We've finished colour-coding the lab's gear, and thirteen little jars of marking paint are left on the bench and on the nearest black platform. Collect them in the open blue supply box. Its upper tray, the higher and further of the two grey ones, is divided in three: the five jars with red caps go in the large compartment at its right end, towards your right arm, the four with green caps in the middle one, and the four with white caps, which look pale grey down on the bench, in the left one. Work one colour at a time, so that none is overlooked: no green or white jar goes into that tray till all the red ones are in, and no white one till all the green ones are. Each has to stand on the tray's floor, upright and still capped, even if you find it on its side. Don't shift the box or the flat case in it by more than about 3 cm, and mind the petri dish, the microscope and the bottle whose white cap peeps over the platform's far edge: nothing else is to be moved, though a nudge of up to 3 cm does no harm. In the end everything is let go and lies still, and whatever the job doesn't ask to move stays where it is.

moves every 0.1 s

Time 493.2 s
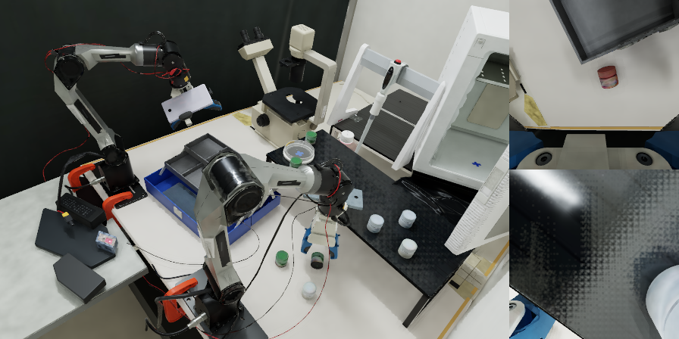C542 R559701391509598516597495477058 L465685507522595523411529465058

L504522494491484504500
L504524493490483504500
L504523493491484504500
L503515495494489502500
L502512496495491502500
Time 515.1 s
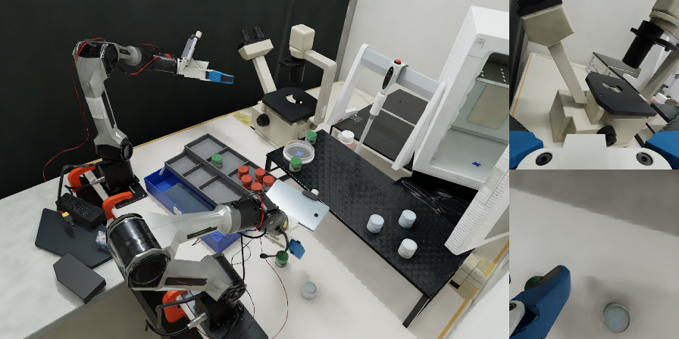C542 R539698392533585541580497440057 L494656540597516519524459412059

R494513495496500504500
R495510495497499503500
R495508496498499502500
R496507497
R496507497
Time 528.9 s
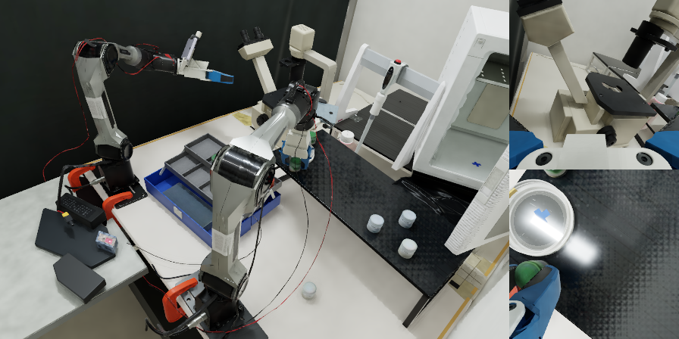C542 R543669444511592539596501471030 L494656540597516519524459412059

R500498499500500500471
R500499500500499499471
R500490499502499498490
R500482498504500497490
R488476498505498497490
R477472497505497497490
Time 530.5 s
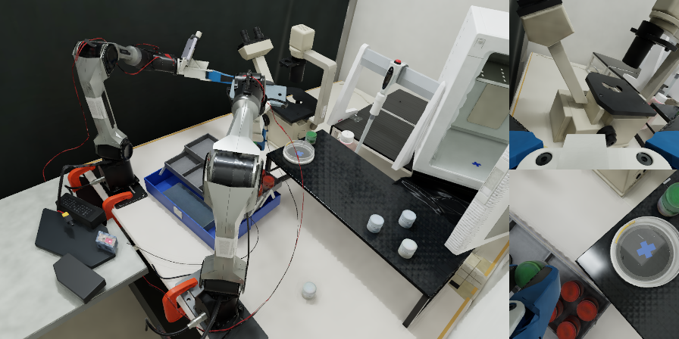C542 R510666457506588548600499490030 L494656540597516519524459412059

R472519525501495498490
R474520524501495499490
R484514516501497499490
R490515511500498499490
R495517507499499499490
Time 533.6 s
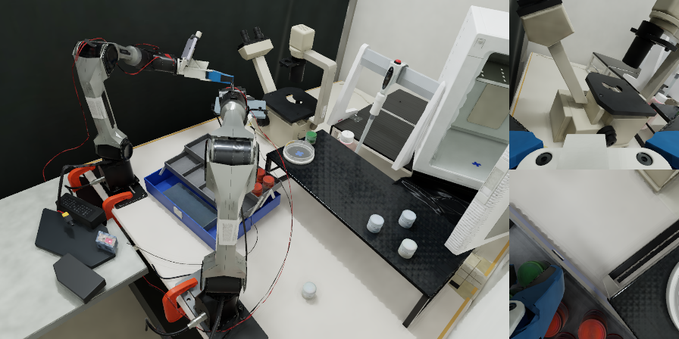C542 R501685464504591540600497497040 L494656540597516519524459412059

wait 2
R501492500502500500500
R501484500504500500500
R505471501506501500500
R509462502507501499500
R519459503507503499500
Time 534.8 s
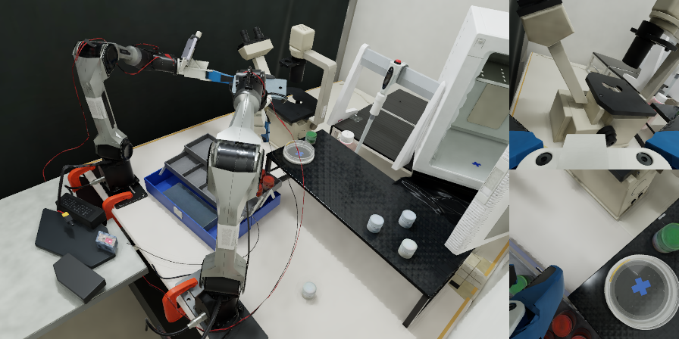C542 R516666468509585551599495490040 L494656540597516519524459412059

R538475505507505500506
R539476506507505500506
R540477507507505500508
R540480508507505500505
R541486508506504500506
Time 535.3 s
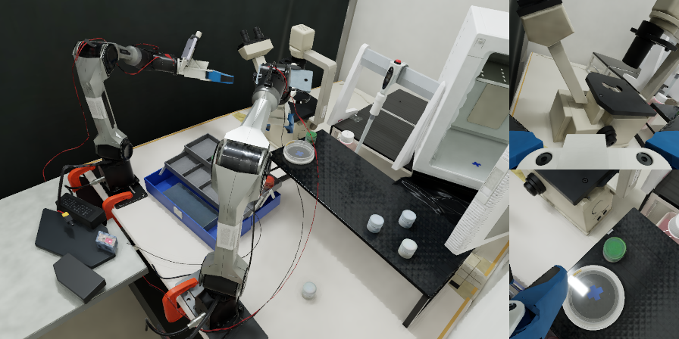C542 R532657470514581557598496482051 L494656540597516519524459412059

R542489509506504500505
R543490510507504499507
R544490511507505499505
R542493512507505499500
R538496511506504500500
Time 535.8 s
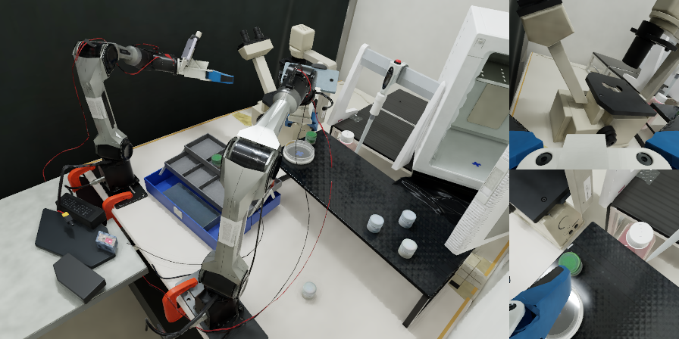C542 R549655472518577561597497475058 L494656540597516519524459412059

R526497508505502500500
R520500508504502500500
R517502508504502500500
R513501507503501500500
R509503506
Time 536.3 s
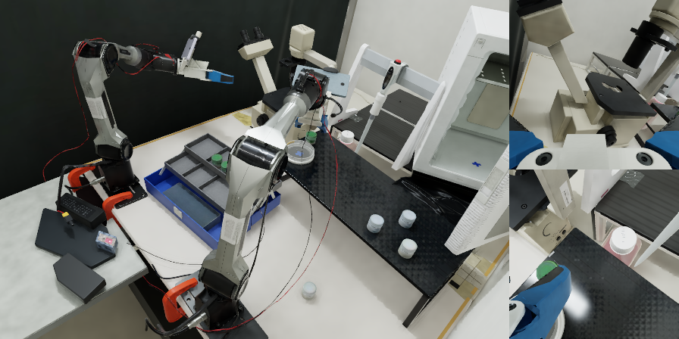C542 R556657474519576562596498473058 L494656540597516519524459412059

R506505505501500500500
R504504505
R504505504500501501500
R504506504
R504506503
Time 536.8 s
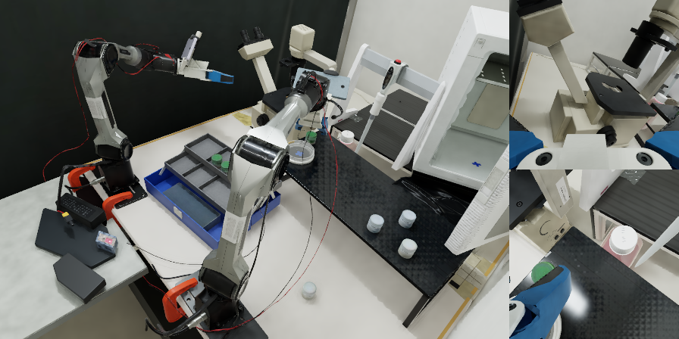C542 R556660475519577561596498473058 L494656540597516519524459412059

R503506502500500501500
R503506503
R503508503
R503505502
R503502501
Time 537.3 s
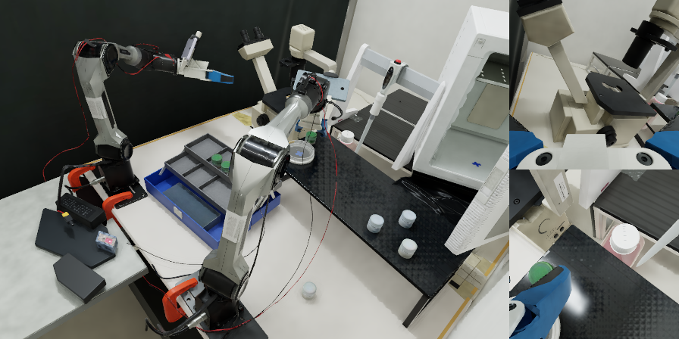C542 R556662476518578560596498473058 L494656540597516519524459412059

R503502501
R503502501
R503502501
R503502501
R503501500
hold
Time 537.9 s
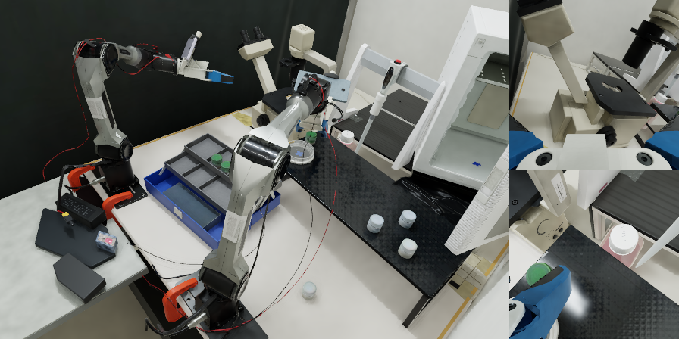C542 R557663476518577561596499473058 L494656540597516519524459412059

hold
hold
hold
R500508501498500501500
R500517502496500502500
R500519502496500502500
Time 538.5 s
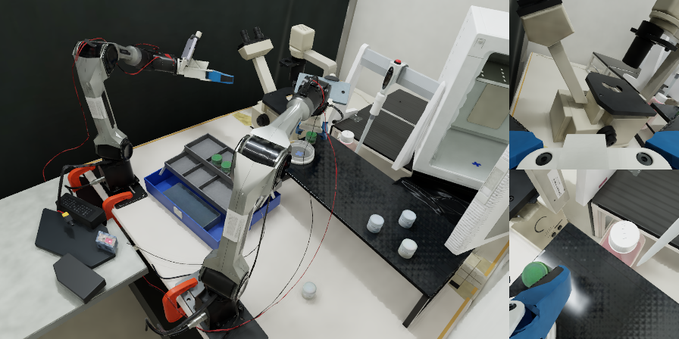C542 R557666476517579559596500473058 L494656540597516519524459412059

R500515501496500502500
R500506500498500501460
R500501500499500500460
R500497500500500500460
R500497500500500500471
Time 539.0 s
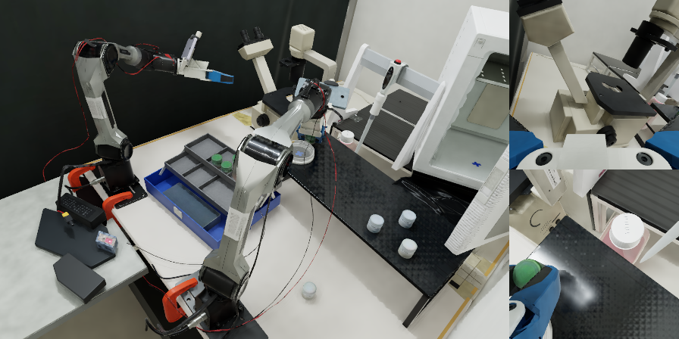C542 R557670476516580558596500473029 L494656540597516519524459412059

R500497500500500500472
R500497500500500500472
R500489499501500499490
R500482499503500498490
R492476506505499497490
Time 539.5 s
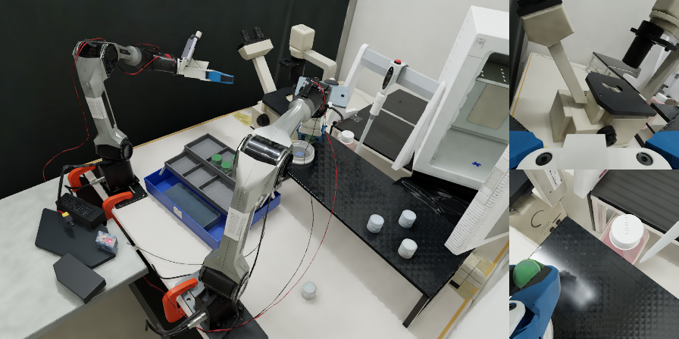C542 R557668476516580558596500473029 L494656540597516519524459412059

R484471513506498496490
R473474517507497496490
R464479519507496496490
R459486515505495497490
R458493509503495498490
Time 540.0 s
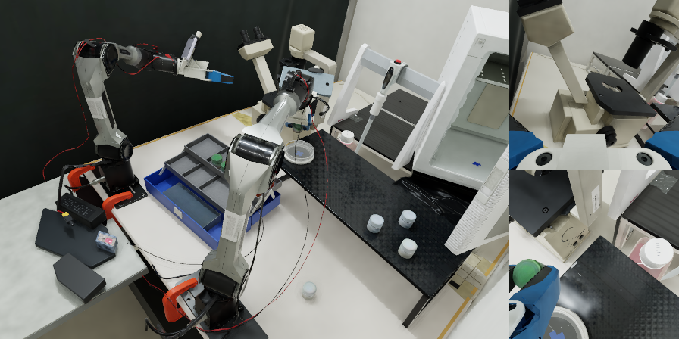C542 R545662482515576563598498478029 L494656540597516519524459412059

R458498503502495498490
R458499500502496498490
R458499498502495498490
R458499497502495499490
R458500496502495499490
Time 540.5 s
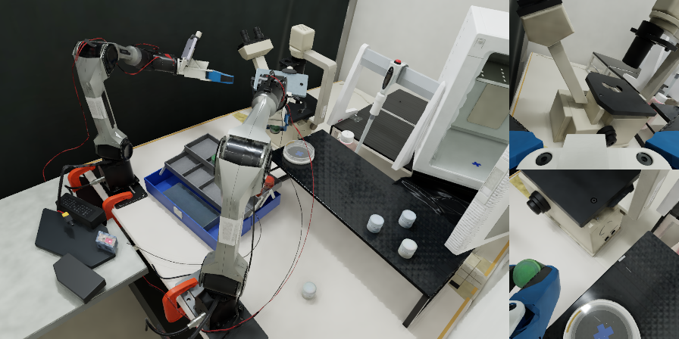C542 R527664481512576564599497485029 L494656540597516519524459412059

R458501495502495499490
R458501494503494499490
R459502493503494499490
R459503493503494499490
R459503493502494499490
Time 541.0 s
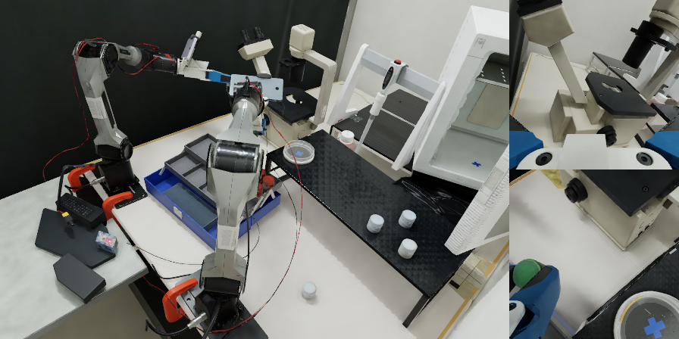C542 R510668478507576565600497493029 L494656540597516519524459412059

R459505492502493500490
R459506492502493500490
R462510492502493500490
R465513493502494500490
R477508495502496500490
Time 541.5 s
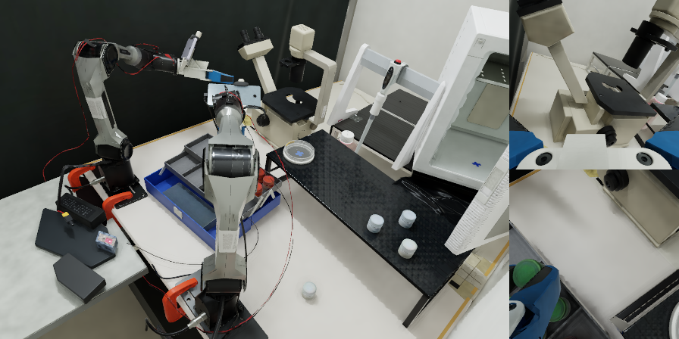C542 R496673474501576564600497502029 L494656540597516519524459412059

R487510498501498500490
R492512500500498500490
R495509501
R496512500499499499490
R497515500497499499490
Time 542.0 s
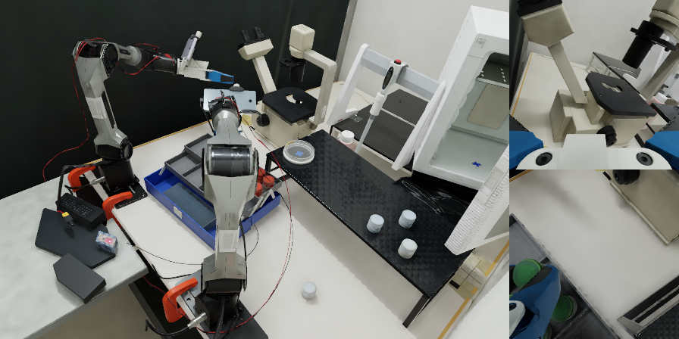C542 R493677473500577564600497503029 L494656540597516519524459412059

R497513500
R497512500
R497510500498499499490
R497508500
R497509500
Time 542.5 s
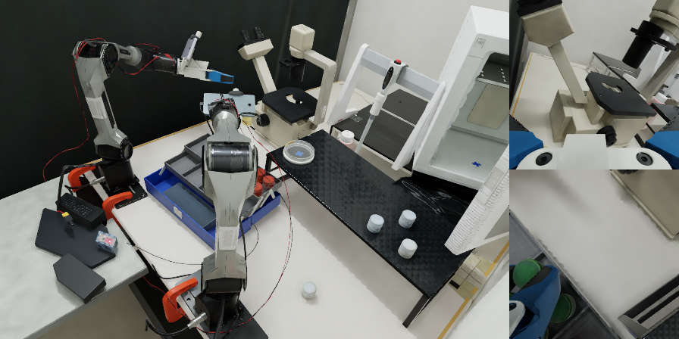C542 R493681473500579561600497503029 L494656540597516519524459412059

R497508500499499499490
R497509500
R497510499498499499490
R497509499
R497508499
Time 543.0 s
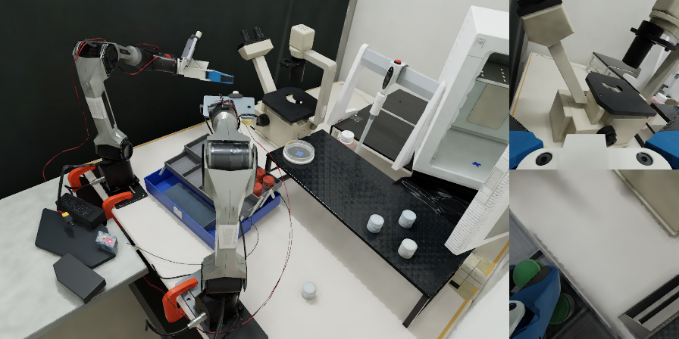C542 R493684473501580560600496503029 L494656540597516519524459412059

R497505499
R497504500
R497503499
R497503499
R497503500
R497503500
R497502500
R498502500
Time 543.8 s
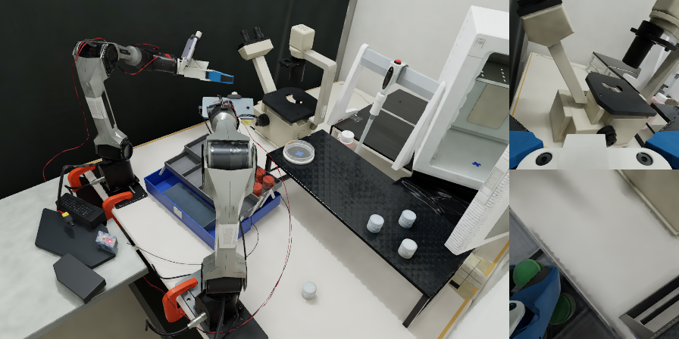C542 R492685473501581559600496504029 L494656540597516519524459412059

hold
hold
hold
hold
R500500500500500500514
R500500500500500500511
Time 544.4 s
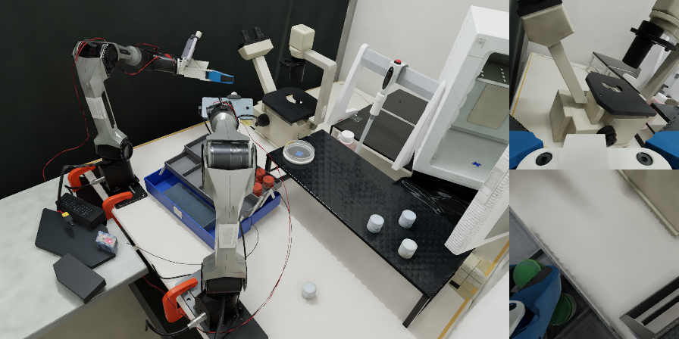C542 R492685473501580559600496504035 L494656540597516519524459412059

R500500500500500500508
hold
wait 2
R501492499501500500500
R501484500503500501500
R509473489504503502500
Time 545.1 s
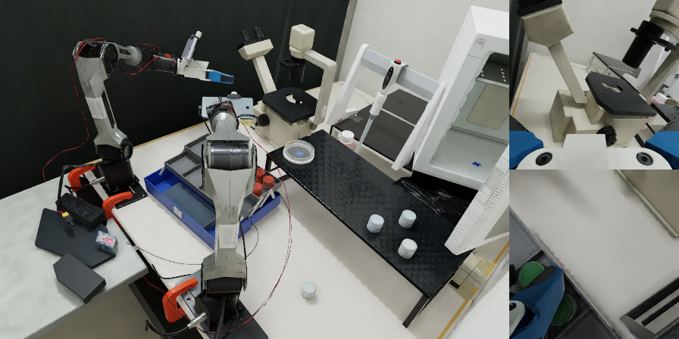C542 R492683473500580561600496504039 L494656540597516519524459412059

R518462478505506503500
R525470468503509503500
R529483463500511504500
R528493462498511504500
R528497461497511504500
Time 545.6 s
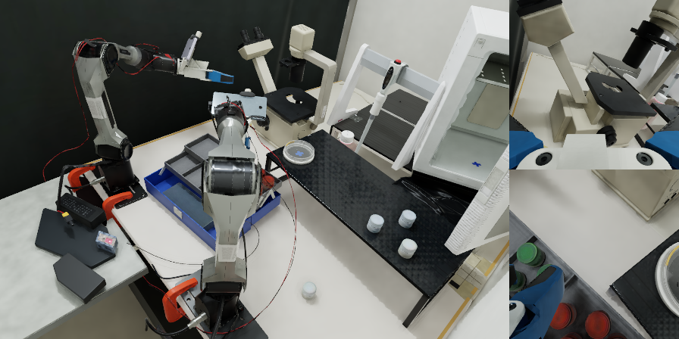C542 R501674462505577563600500493039 L494656540597516519524459412059

R528497460498511504500
R527497461499511504500
R526498461499512504500
R525499461499512504500
R525499461498512504500
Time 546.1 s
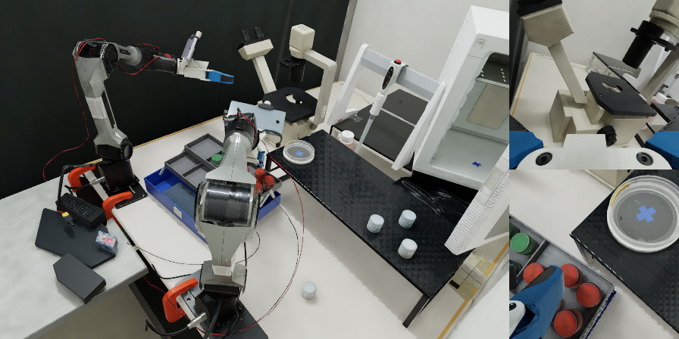C542 R511673448510578562598503480039 L494656540597516519524459412059

R525500461498512504500
R525501460499512504500
R524502460499512504500
R523504460499512503505
R523505460498512502505
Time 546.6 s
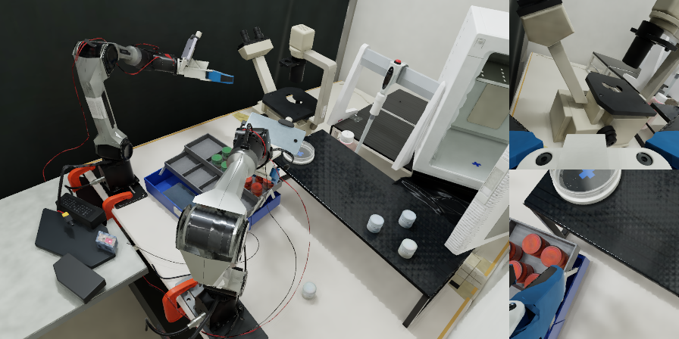C542 R522673432518579558592507462043 L494656540597516519524459412059

R522505461498512502500
R522507460498512502500
R522508460499513502500
R520510461499513501500
R520511461498513501507
